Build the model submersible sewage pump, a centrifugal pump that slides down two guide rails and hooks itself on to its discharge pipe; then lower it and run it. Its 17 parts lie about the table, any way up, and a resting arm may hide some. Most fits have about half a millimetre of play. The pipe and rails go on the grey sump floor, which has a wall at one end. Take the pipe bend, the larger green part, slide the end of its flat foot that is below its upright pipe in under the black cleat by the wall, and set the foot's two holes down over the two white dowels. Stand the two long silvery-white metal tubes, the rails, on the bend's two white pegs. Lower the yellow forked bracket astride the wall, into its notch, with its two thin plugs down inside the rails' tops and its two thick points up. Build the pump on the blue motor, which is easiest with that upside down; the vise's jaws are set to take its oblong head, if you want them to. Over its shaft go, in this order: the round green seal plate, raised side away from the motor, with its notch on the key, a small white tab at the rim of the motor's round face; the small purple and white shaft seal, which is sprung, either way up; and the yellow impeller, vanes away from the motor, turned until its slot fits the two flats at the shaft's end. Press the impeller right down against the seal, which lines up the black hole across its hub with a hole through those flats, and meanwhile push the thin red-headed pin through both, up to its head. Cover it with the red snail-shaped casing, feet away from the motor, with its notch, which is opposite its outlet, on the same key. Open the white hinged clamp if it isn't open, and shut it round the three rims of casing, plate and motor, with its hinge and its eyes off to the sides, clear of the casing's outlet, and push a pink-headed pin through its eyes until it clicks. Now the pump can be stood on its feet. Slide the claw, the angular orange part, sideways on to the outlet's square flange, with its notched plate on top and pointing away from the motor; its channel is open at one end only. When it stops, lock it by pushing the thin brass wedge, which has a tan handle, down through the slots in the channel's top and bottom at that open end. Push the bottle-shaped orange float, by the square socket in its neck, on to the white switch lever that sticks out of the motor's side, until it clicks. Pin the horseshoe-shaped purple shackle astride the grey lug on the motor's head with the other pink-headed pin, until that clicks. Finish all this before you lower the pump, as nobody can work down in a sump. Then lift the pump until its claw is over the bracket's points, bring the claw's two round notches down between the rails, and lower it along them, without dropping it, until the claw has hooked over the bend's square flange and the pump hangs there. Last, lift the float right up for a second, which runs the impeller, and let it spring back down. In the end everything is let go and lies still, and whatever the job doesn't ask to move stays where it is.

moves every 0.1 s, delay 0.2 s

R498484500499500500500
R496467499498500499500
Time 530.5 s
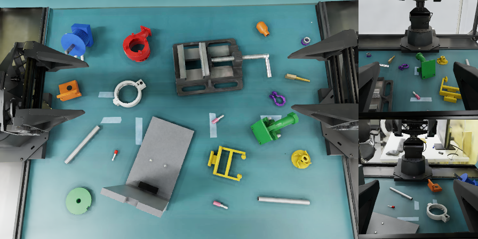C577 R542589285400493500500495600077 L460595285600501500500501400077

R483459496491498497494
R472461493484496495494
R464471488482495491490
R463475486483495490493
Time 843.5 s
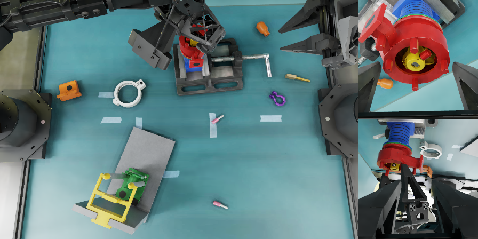C577 R549609315437577510500513401031 L506628330514597519424499564076

hold
hold
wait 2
L501498500
hold
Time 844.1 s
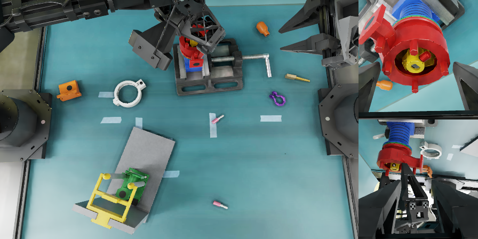C577 R549609315437577510500513401031 L506629330514597519424498564076

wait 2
L499493499
L498486498500500499500
L496476495
L495465493
L482466491499502499494
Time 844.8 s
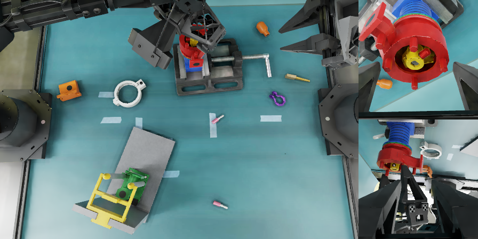C577 R549609315437577510500513401031 L506627330513597519423498564076

L470473487498504500494
L461490487498505501483
L458504488497504503486
L458512490497504503492
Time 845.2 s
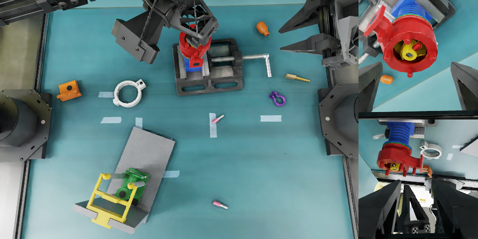C577 R549609315437577510500513401031 L502619327514597518424499565072

L470509495497503502500
L470513496497503502487
L467518494497503503487
L462522493497503504492
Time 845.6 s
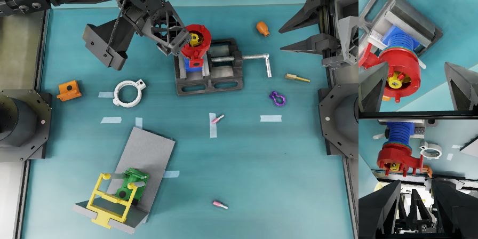C577 R549609315437577510500513401031 L489621323512598514428499569058

L472515495497502503500
L472518495497503503487
L469523495497503503488
L465528494496504503493
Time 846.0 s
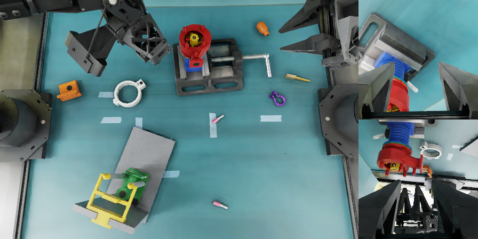C577 R549609315437577510500513401031 L479627321509599510431499572043

L474521496497502503500
L474523496497502503500
L471528494497503504500
L467532493496504504500
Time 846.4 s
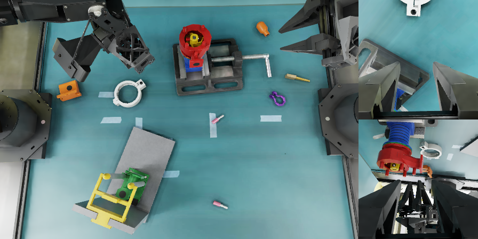C577 R549609315437577510500513401031 L471634319507600507434499575034

L474524495497502503500
L477522496497501503500
L480523496497502503500
L480523496497502504500
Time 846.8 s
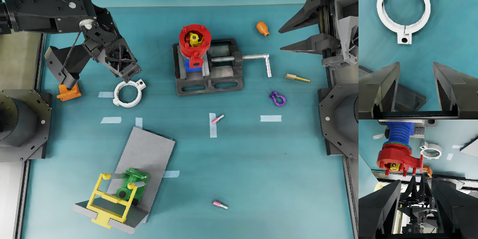C577 R549609315437577510500513401031 L462642317504600504437500578034

L481520497498501503500
L484517497498501503500
L488516498
L491514498
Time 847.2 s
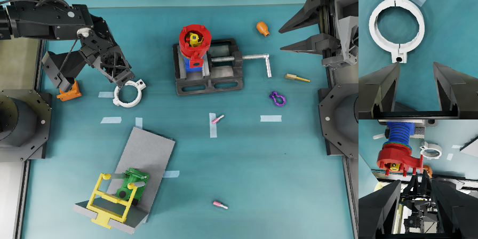C577 R549609315437577510500513401031 L458648316502600502439500579034

L492515498
L491516498498500503500
L491517498498500503500
L491517498498500503500
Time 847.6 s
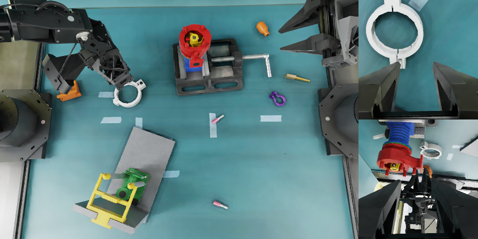C577 R549609315437577510500513401031 L457650316503600502439500580034

L491514498499500503500
L492511499499500503500
L492509499499499503500
L492509498498499503500
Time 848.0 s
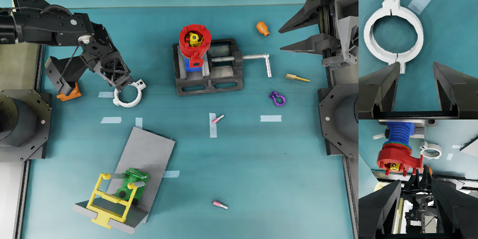C577 R549609315437577510500513401031 L457653316503600502440501580034

L492509498499500503500
L492509499499499503500
L494506499
L496504500
L498502500
